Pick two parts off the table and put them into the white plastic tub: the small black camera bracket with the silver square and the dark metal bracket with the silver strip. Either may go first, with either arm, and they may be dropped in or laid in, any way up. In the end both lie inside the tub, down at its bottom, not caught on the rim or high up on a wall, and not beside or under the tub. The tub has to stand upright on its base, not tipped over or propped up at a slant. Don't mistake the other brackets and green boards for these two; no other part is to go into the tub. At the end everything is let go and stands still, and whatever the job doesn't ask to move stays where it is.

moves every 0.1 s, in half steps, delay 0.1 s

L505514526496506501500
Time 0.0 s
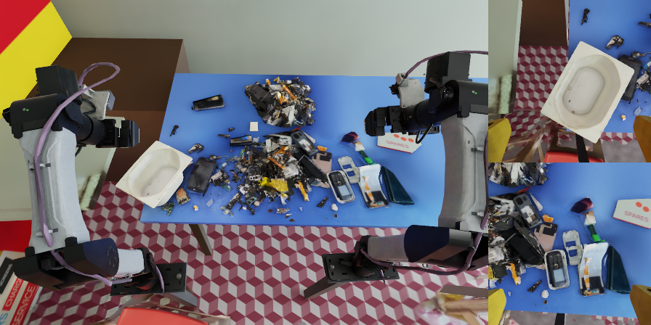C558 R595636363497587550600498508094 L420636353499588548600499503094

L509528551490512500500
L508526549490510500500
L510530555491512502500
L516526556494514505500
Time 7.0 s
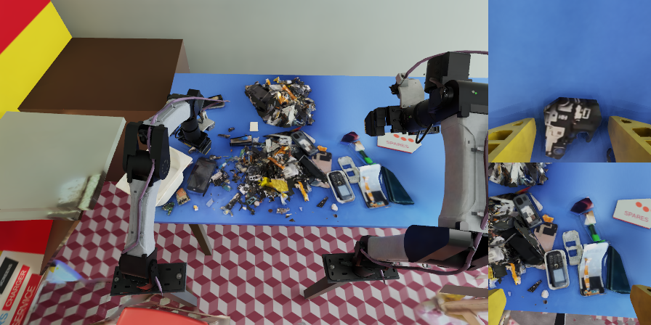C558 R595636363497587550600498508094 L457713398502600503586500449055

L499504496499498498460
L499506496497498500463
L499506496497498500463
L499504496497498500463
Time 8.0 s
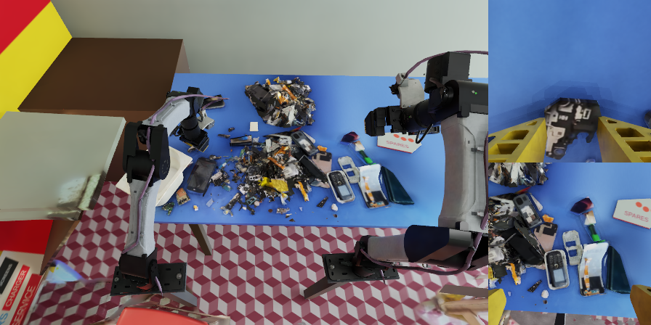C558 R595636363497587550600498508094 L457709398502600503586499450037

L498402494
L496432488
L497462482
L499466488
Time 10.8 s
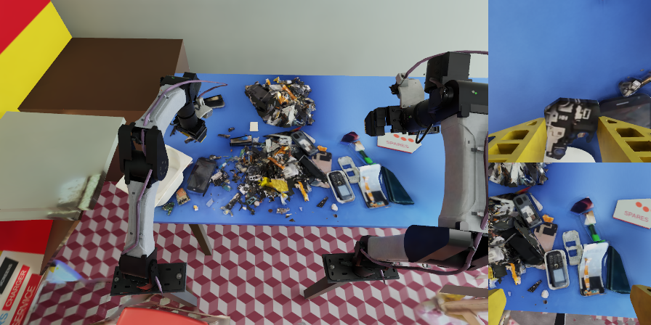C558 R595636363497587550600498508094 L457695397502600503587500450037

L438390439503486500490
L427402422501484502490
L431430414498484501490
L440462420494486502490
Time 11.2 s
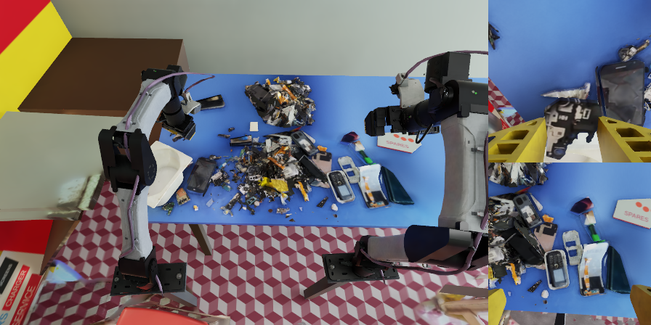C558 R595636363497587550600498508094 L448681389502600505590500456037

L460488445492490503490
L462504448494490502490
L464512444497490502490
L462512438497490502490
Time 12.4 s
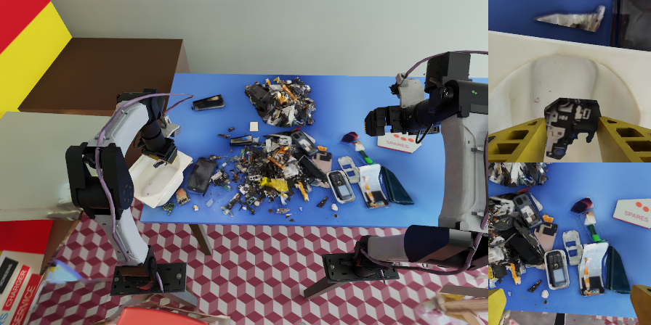C558 R595636363497587550600498508094 L437686367502600496594497466037

L489504499505498504490
L489506496504498502490
L489504499
L490500500
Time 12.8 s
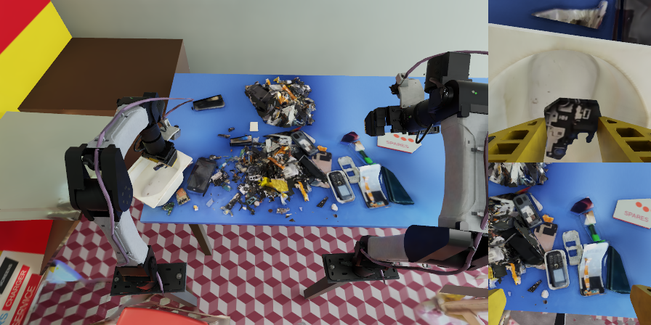C558 R595636363497587550600498508094 L436688366502600497594497466037

L491494505505498504490
L491492502
L491492502
L493492501
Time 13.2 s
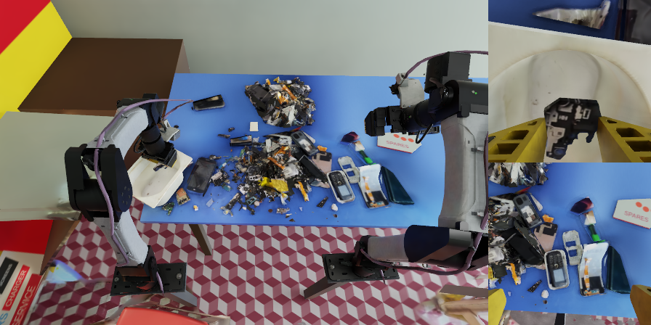C558 R595636363497587550600498508094 L436689366502600497594498467037

L493494501
L494496499
L494498499
L497500500
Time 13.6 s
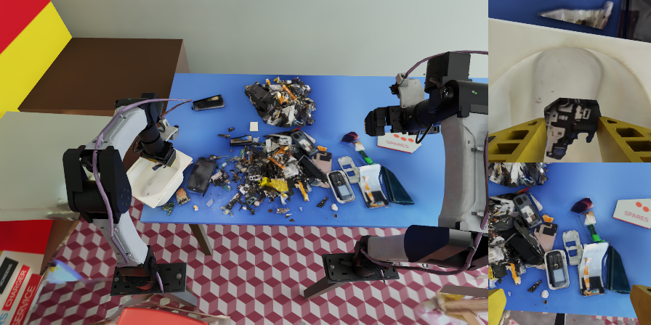C558 R595636363497587550600498508094 L435688366500600499594499467037

hold
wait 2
L502500499499500498522
L502500499499500498522
L502500499499500498520
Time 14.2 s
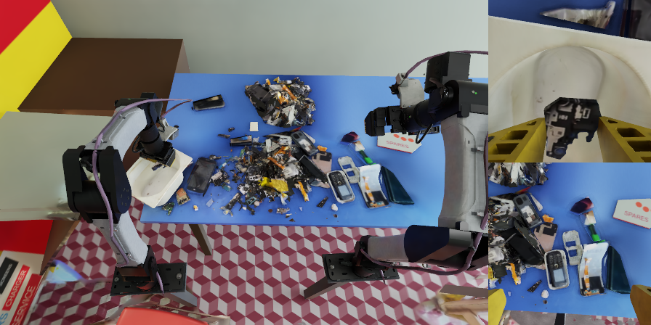C558 R595636363497587550600498508094 L435688366500600499595500467048

hold
hold
hold
L511476511500494500500
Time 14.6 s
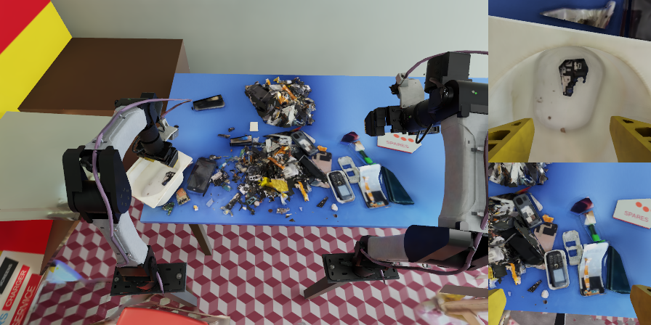C558 R595636363497587550600498508094 L435688366500600499595500468058

L522452526500486500500
L543450545500486500500
L560472552497490500500
L569502543487492500500
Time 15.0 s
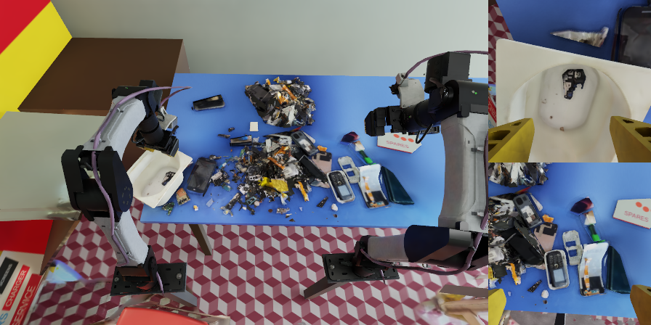C558 R595636363497587550600498508094 L438679372500600505596501472058

L574524537484494499492
L575530538488494501492
L575532535490496500495
L578542533493498501500
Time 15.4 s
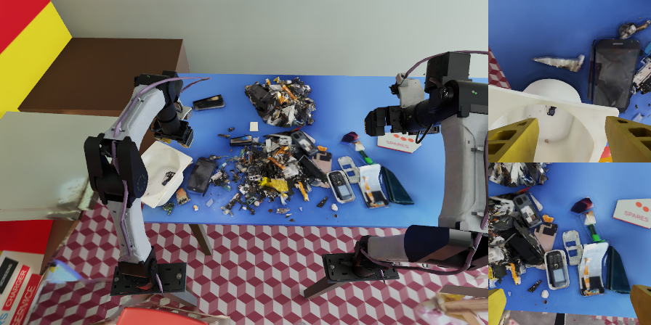C558 R595636363497587550600498508094 L449679380500600502596500474050

L576550533493498501500
L576556530493498501500
L575564528496496501500
L568566523
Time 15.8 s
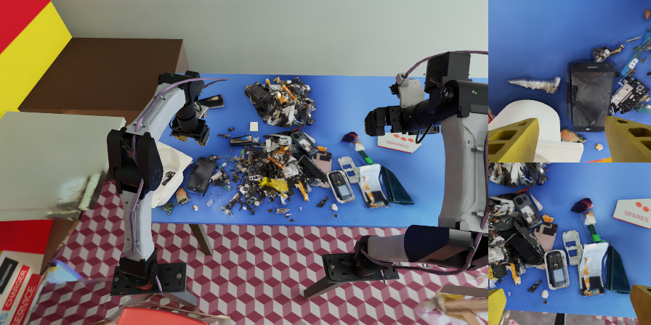C558 R595636363497587550600498508094 L461685385500600500596500473050

L560564519
L551558524
L534542522
L526542518
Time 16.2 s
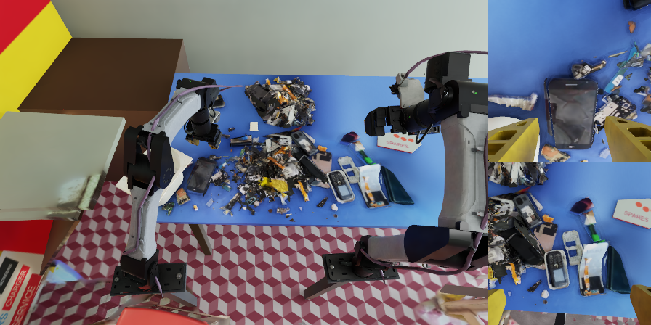C558 R595636363497587550600498508094 L469692386500600499597500474050

L523542513500496500500
L523546510
L522552506
L520554503
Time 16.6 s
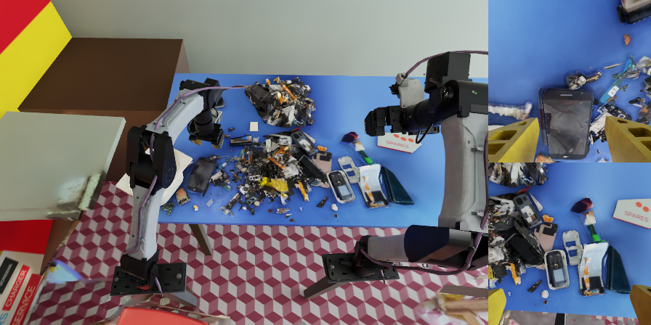C558 R595636363497587550600498508094 L471693388501600501597500476050

L517554499496498501500
L517554499
L517552499
L516544501
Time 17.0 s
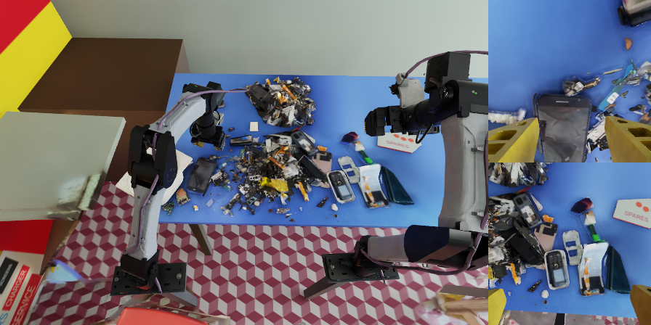C558 R595636363497587550600498508094 L472697388501600501597500477050

L513540500
L512538499493500501500
L510538497493500501500
L510536497494502502500
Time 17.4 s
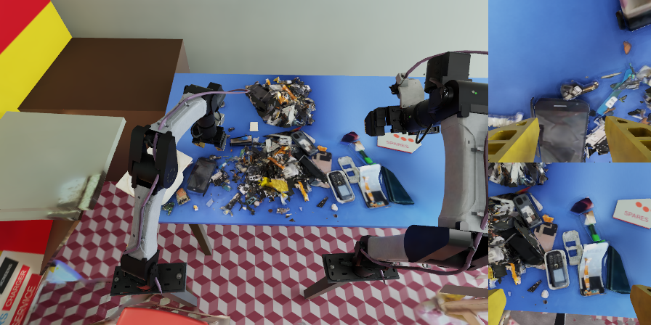C558 R595636363497587550600498508094 L473698389501600502598500478050

L510534497494502502500
L509528498
L506518498
L503504500
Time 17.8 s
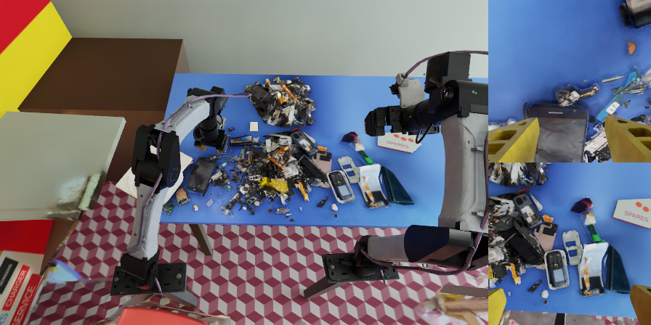C558 R595636363497587550600498508094 L474702388500600498597500477050

L502496503
L501494502
L501496502
L501496502
L501496502
L501496502
L501496502
L501496502
L501496502
L501496502
L500496503
L498496501
hold
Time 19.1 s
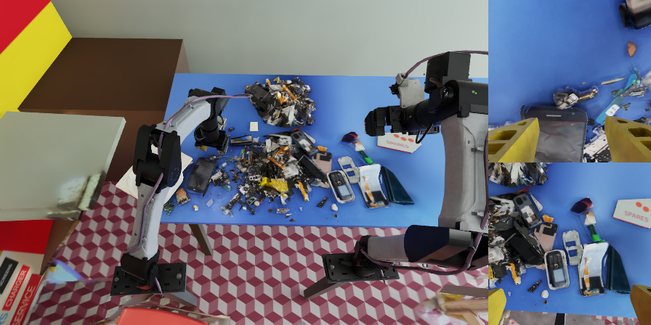C558 R595636363497587550600498508094 L474702388500600499597500477050

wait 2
L503516498
L508530497
L508536497
L506540495
L502542496
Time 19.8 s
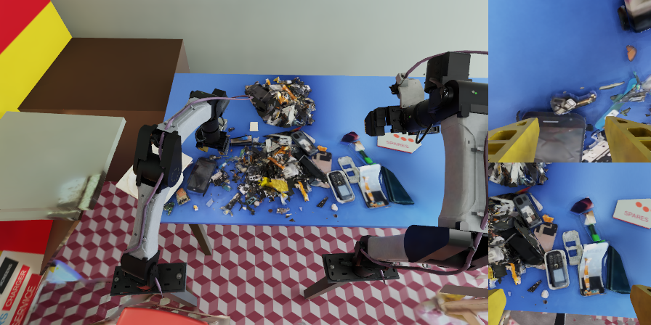C558 R595636363497587550600498508094 L475704388500600500597500477050

L501544494
L499542493
L499540496
L499538493
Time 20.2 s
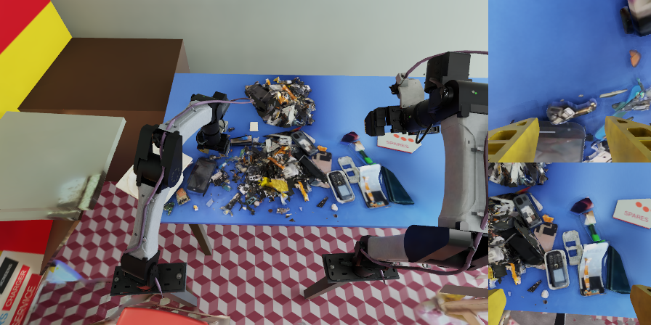C558 R595636363497587550600498508094 L475707389501600501597499477050

L498542491
L497544490494498502500
L497542490494498502500
L497536490494498502500
